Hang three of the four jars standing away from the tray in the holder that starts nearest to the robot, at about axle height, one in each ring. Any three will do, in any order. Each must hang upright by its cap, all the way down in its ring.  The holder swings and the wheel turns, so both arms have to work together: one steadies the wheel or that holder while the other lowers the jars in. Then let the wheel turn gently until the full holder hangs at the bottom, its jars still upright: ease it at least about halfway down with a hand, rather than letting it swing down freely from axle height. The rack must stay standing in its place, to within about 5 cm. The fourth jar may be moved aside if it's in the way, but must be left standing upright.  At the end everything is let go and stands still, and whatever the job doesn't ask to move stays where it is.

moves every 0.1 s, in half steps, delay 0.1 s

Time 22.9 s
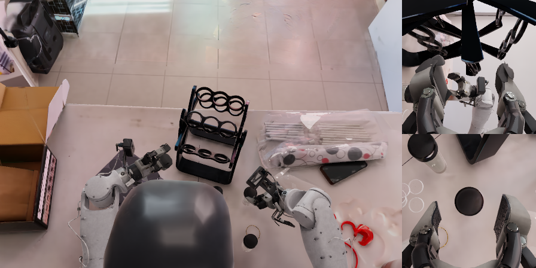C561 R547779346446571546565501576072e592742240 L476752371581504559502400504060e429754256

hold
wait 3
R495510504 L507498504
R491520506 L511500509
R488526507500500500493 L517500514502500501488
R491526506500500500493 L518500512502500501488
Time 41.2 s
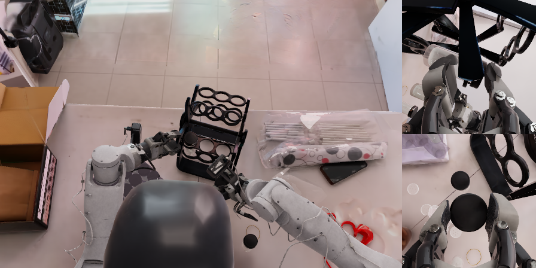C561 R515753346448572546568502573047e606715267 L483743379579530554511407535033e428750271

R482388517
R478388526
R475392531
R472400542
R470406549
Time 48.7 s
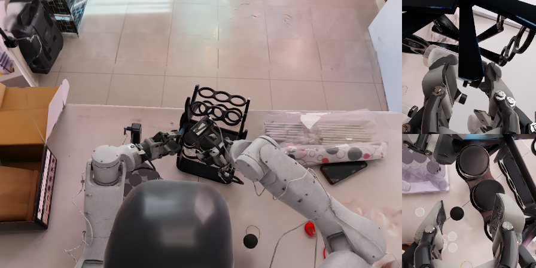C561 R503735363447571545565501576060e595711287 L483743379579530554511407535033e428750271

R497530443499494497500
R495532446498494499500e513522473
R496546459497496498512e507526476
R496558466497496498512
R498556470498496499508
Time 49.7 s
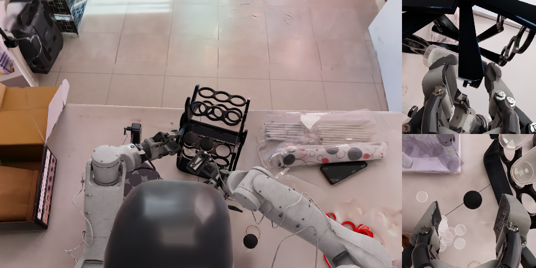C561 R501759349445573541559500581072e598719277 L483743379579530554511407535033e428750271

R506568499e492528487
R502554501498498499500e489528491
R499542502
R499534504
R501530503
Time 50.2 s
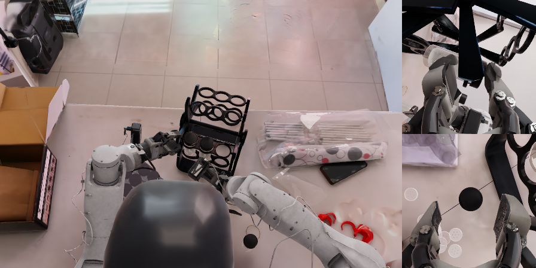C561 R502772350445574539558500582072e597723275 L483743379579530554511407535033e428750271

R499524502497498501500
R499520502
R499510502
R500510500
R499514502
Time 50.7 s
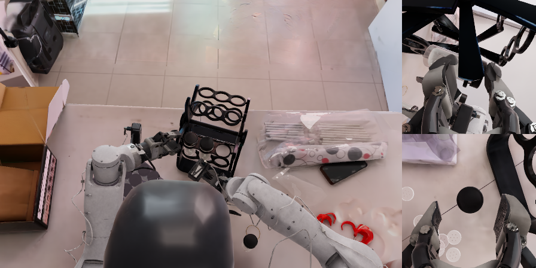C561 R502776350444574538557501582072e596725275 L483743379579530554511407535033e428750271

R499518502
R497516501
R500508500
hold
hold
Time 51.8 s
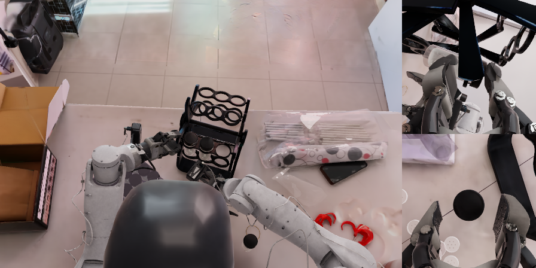C561 R500783352445574538557501582066e593727276 L483743379579530554511407535033e428750271

R493520503
R495518504
R497512501
R498512499500500500493
R497514501500500500493
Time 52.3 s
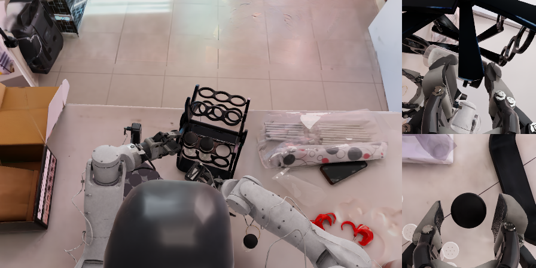C561 R499787352445574538557501582063e592729277 L483743379579530554511407535033e428750271

R498514499500500500495
R500508500500500500473
R500506500500500500474
R500504500500500500483
R498502499500500500487
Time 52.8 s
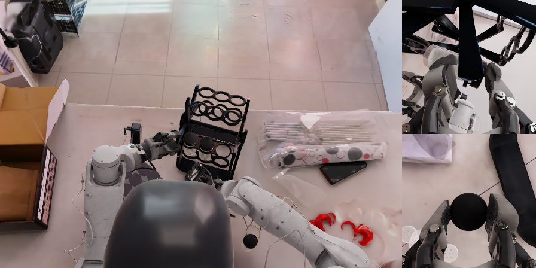C561 R499789353445574538557501582046e592729277 L483743379579530554511407535033e428750271

R499502497500500500487
R501502498500500500487
hold
R501494498
R501484498
R502450497
R504418501
R508394503
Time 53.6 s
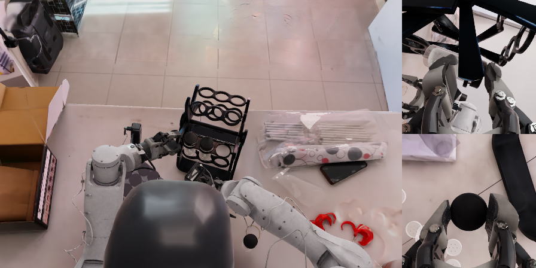C561 R500782351445575537557502582046e593727277 L483743379579530554511407535033e428750271

R510390499
R514386497
R517384497e514480500
R517384499e511482502
R517384499
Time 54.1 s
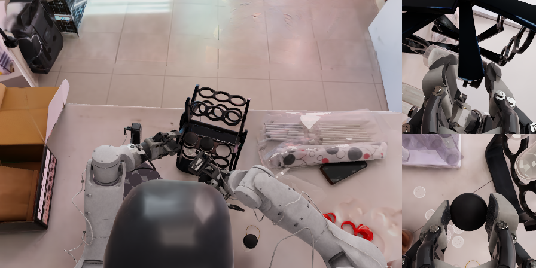C561 R503756348445575536557502582046e598720277 L483743379579530554511407535033e428750271

R520384506
R521382512
R523386520
R527388528
R533402548
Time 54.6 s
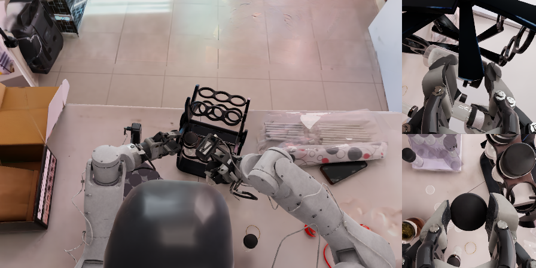C561 R509730350445575536557502582046e599713281 L483743379579530554511407535033e428750271

R536414562
R529448560
R517474550e499464516
R511490538e503466509
R514492533
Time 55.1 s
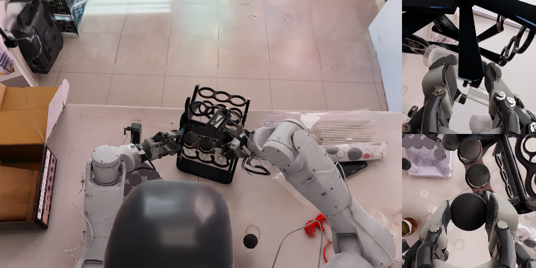C561 R515720362445575537557502582046e597706287 L483743379579530554511407535033e428750271

R509492526
R503492517
R502492516e502478504
R502494516e505474503
R506496516
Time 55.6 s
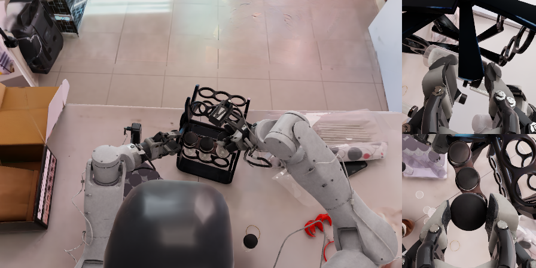C561 R516720367445575537557502582046e597703288 L483743379579530554511407535033e428750271

R503496517
R502496516
R501494510
R499492504e502488501
R498492503e503488499
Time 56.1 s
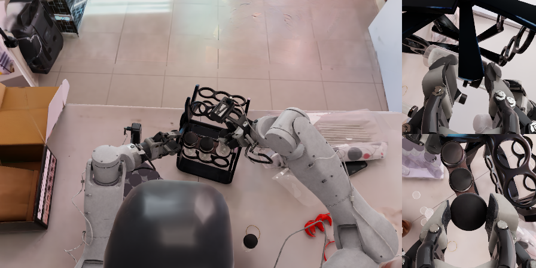C561 R517721369445575537557502582046e597701289 L483743379579530554511407535033e428750271

R501492503
R502492501
R502492501
R499494502
R497496501
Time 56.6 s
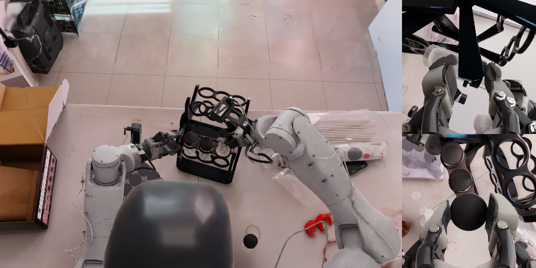C561 R517720370445574538557501582046e597700289 L483743379579530554511407535033e428750271

hold
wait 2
R498506499
R499512497
R501518498
R503520499
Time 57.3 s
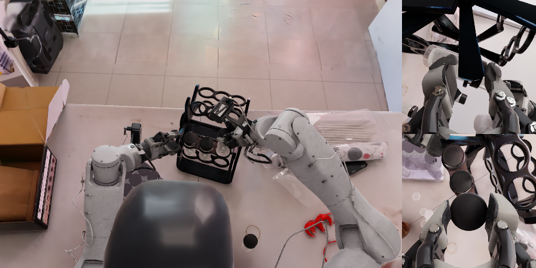C561 R517721369444574538557501582046e597700288 L483743379579530554511407535033e428750271

R501520498
R501520498
R500518500e505492496
R500512500e504490498
R504504501
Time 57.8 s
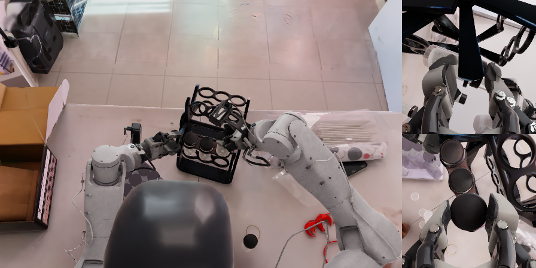C561 R516725369444574538557501582046e598701287 L483743379579530554511407535033e428750271

hold
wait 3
R500520500
R500540500
R501554496
R502550497
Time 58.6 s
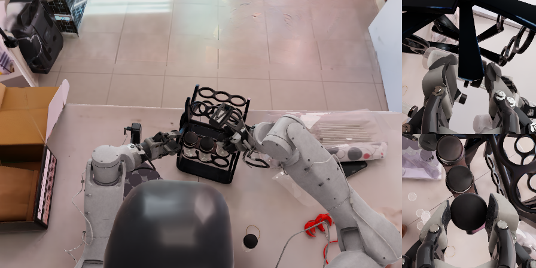C561 R516730370444574538557501582046e599702286 L483743379579530554511407535033e428750271

R501542498
R499534497
R499526497
R501522498
R499520497
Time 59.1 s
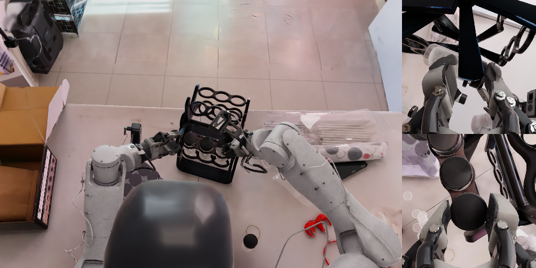C561 R516737370444574538557501582046e599704285 L483743379579530554511407535033e428750271

R501520498
R501518498
R501518498
R501514498
R501510498498498499515
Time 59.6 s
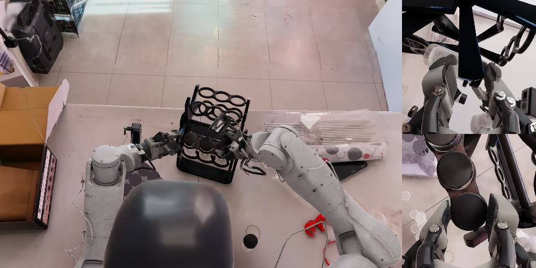C561 R516741369444574538557501582046e599705285 L483743379579530554511407535033e428750271

R500506500498498499515
R500506500500500500511
R498504499
R501504498
R501504498
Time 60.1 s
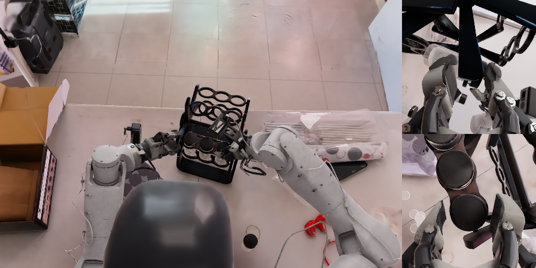C561 R516741369444574537557501582060e599705285 L483743379579530554511407535033e428750271

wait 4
R500494500
R503488499
R519470493
R534456489
R548452486
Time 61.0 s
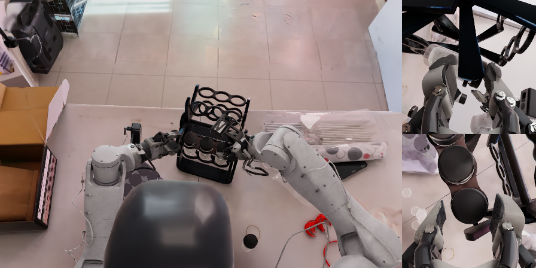C561 R520738368444574537557502582060e601704282 L483743379579530554511407535033e428750271

R554454483503498499500
R547466488
R537470498511494498500 L499504497504500498490
R535472502517488497500 L501508496507500497490
R530472513519484496500 L497516493513500494490
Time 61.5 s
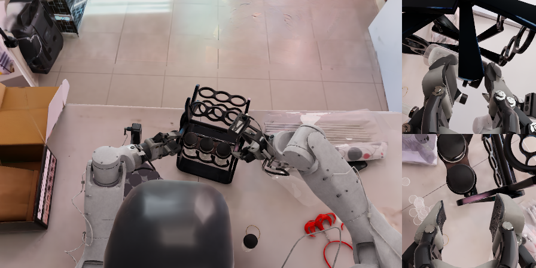C561 R531730365443573538552495585060e606701276 L483744379579528554511406533033e429750269

R522478522522480496500 L497522493522500493490
R517480525524480497500 L496524492522500493490
R516484523521484497500 L497522493517500492490
R513490516514488497500e498512499 L498518496513498494490
R511492512511490498500e497512501 L497514498511498495490
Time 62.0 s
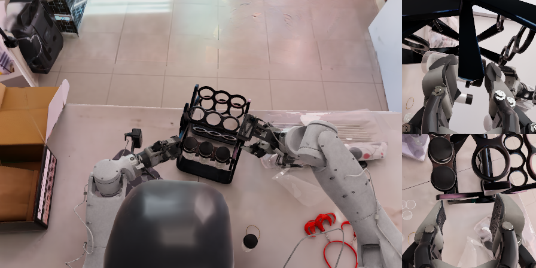C561 R535726370440568542536477590060e607701275 L483748377581514558506401515033e429752263

R507492512512490501500 L498514499511500495490
R507492512512490501500 L498514499511500495490
R507494512508492498500 L498512499508500496490
R506494509508494498500 L498510499507500497490
R502492508508494498500 L498508499507500497490
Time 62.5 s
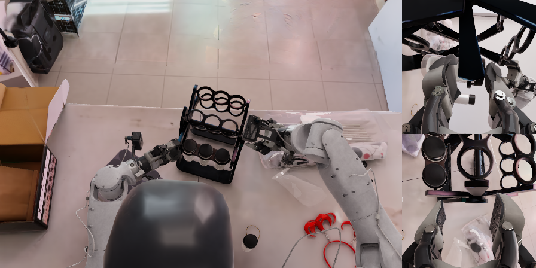C561 R537725372437565543528468590060e607702275 L483751376581506558503400506033e429753261

R502496504 L498506499
R501496503 Le491502496
Le489502498
hold
hold
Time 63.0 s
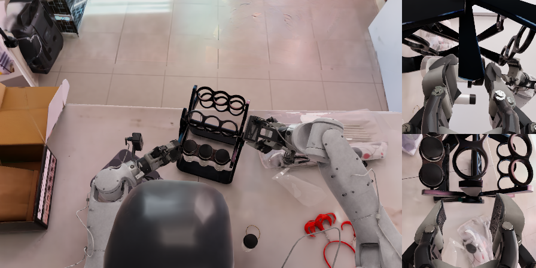C561 R537724373437565543527466590060e606702275 L483752376581504558502400505033e428753261

hold
R494504506
R486512510
R477524516499500502490
R470534521499500502490
R473532516497500501490
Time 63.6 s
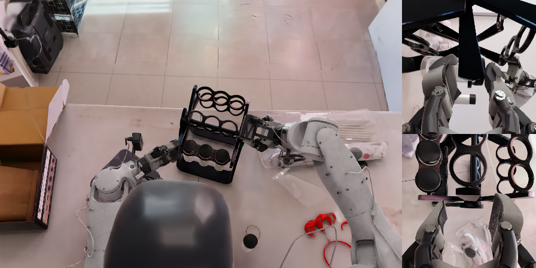C561 R534728376437564543527466590051e605704278 L483752376581504558502400505033e428753261

R479524510497500501495
R490514508500500500467
R495508504500500500469
R499504502500500500480e504488501
R499506502500500500482e504486501
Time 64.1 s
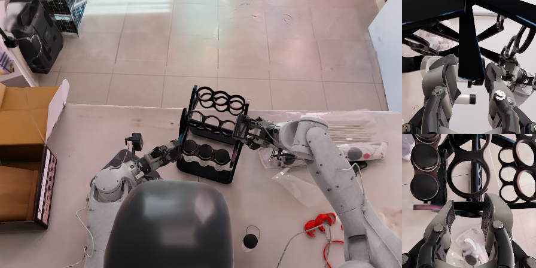C561 R531730378436564543527467590035e602705280 L482752376581504559502400505033e428753261

R500506500498500499482 L501500498500500500524
R500504500498500499482 L499500497500500500524
R500504500 L498500499500500500518
R500504500
R500504500 L488498492
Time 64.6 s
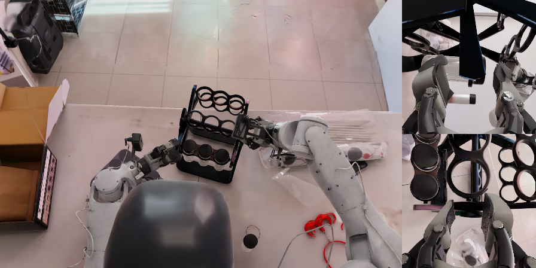C561 R531730378436564543527467590035e603704280 L482752376581504558502400505055e427753260

R500504500 L478498486
R498506496504500498507 L459498475
R498508492509500497500e513490484 L444498468
R496512485515500496500e518492473 L435494468
R498512482519500493500 L433490470
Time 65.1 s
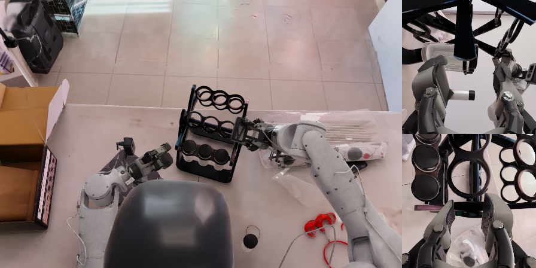C561 R530732377438562547526460588035e605704277 L473750370581504558501400505055e424754255

R496516478522500493500 L435486476
R493518474527500492500 L437486480
R493520471528500490500 L452488485
R491522470528498490500 L468494491
R493522471530498491500 L484498494
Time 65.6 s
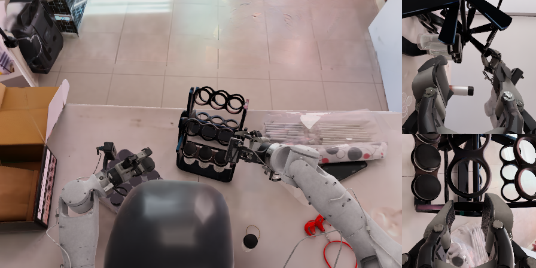C561 R529736372443554562522437575035e609705268 L461747365581504558501400504055e419754251

R492524473529498493500 L493500500
R491526474529498493500
R492526476530498491500
R491528477528500490500
R491528477527500492500
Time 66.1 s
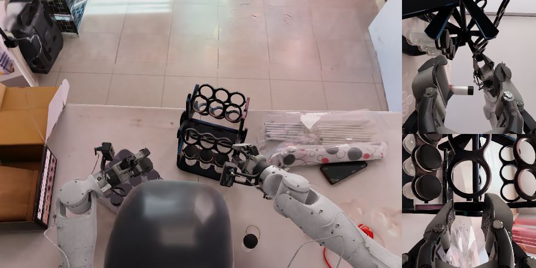C561 R527743367447539576516417554035e611706261 L460747365581504558501400505055e418754250

R492528480529498493500
R492530483530498491500
R493532486528498490500
R493534488527498492500
R496536492529498493500e489536495
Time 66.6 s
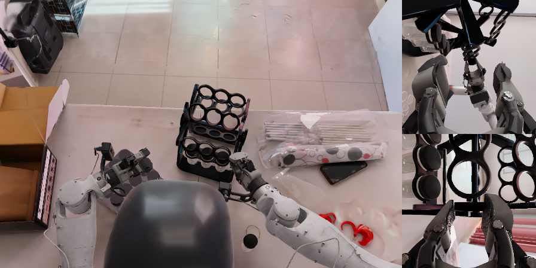C561 R526750364450521584508404528035e610711259 L460747365581504559502400505055e418754250

R497536493529500493500e485540497
R498536496527500492500
R498536499528500490500
R499530504516500494514
R500526507503500499511
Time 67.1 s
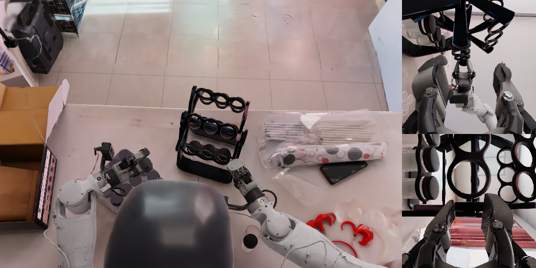C561 R526758363450504587500400505038e607719259 L460747365581504559502400505055e418754250

R499518512502500501517
R499520512500500500510
R500518514500498500515
R503516514500498500510
R505510511500500500506
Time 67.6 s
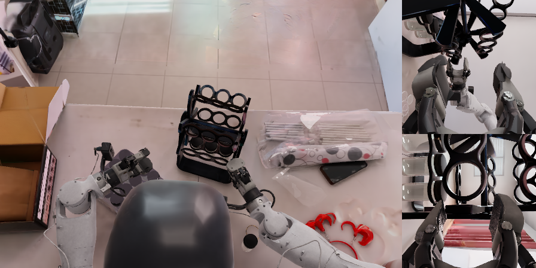C561 R526763366450504586501400505063e605722261 L460747365581504559502400505055e418754250

R502506511500500500509
R501506513502500501508
R504504512502500501505
R504506512
R504506512
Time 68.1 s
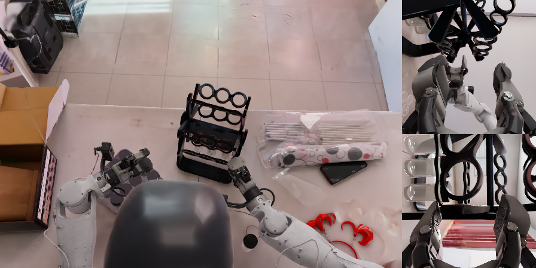C561 R527766368450504587501400505071e603724262 L460747365581504559502400505055e418754250

R504506512
R502502508
R501498506
R499494504
R501494503
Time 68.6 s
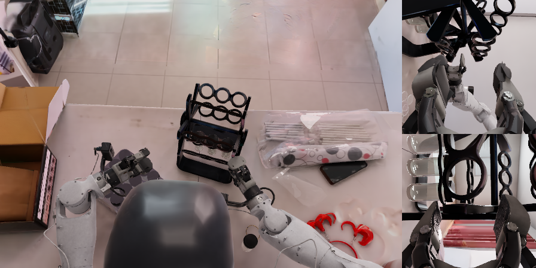C561 R527767370450503587501400504071e602725263 L460747365581504559502400505055e418754250

R501494503
R501496503
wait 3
R504500493
R510500485
R519502464
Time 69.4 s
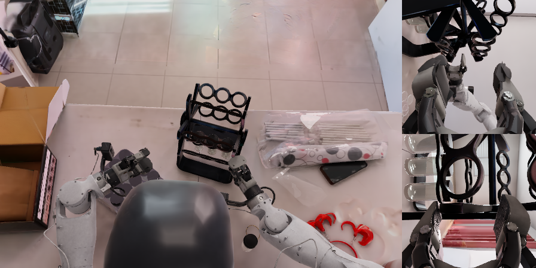C561 R528766369450503587501400504071e603724262 L460747365581504559502400505055e418754250

R525506452
R519508464
R514504471
R514496471
R515500469
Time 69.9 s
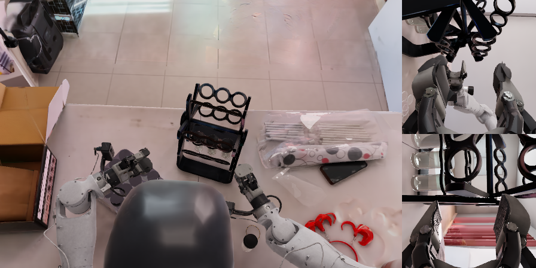C561 R533766360450503587501400504071e607720257 L460747365581504559502400505055e418754250

R512500474
R509500479
R507500486
R506500487
R504500486
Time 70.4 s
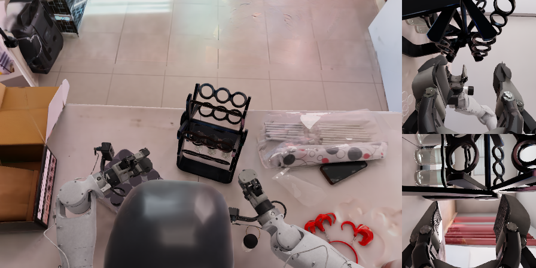C561 R536765356450503587501400504071e609717254 L460747365581504559502400505055e418754250

R506498484
R506498484
R504500491
R501502496
hold
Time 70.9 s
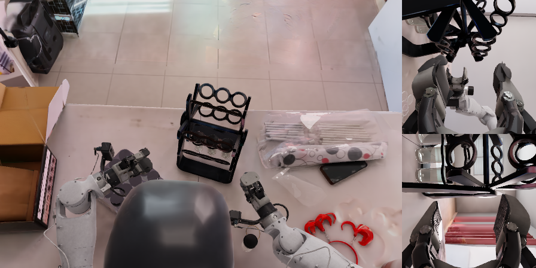C561 R537765354450503587501400504071e610715253 L460747365581504559502400505055e418754250

hold
hold
hold
hold
hold
